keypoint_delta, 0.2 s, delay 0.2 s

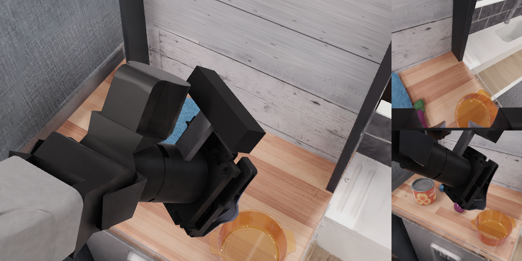R 30 517 261, 70 64 31, 47 -8 -88, 34. Camera 600, 0 81 58, 100 0 0

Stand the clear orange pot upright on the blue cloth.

R525549512498500499496500508
